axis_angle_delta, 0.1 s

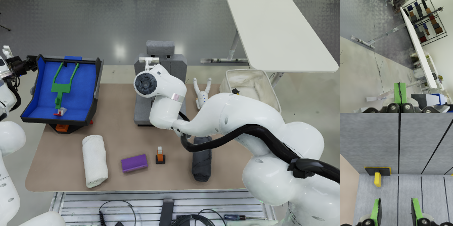R 637 60 165, 65 1 -76, 2 -100 0, 40. L 847 624 142, 68 -72 -14, -25 -40 88, 0. Camera 0 2 897, 55 -3 -83, -2 -100 3

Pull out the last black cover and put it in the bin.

right position: 1.1 2.5 -1.6; rotation: 0.07 -0.69 -0.72 2.1; gripper: 4.0
left position: 0.0 -0.1 0.2; rotation: -0.56 -0.83 0.00 0.2; gripper: 0.0
